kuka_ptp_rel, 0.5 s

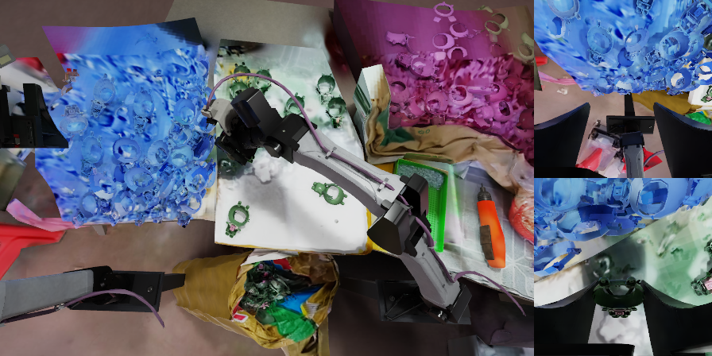R joints 51 145 135 -35 -14 -12, 377 112 106, 26 69 -68, 93 -36 -1, 57. L joints 11 86 110 -88 4 9, 276 448 311, 44 1 -90, 2 -100 0, 87. Camera 74 11 705, 34 1 -94, 3 -100 0

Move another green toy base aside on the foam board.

R: PTP_REL {A1 -2.36, A2 -16.12, A3 -24.36, A4 3.39, A5 -11.07, A6 -12.11}
R: GRIP(42.1)
